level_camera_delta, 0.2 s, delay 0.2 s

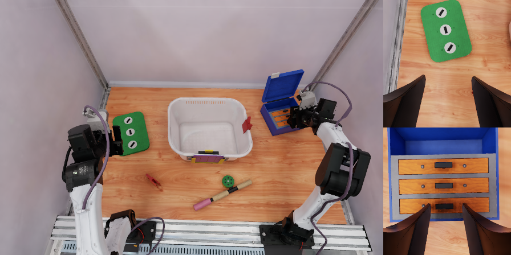R 467 881 560, -17 66 74, 97 -1 23, 44. L -298 707 362, -3 57 82, 100 0 3, 64. Camera 970, -1 86 51, 100 1 0

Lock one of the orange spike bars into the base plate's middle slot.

R498515492498499501501 L500500500500500500501
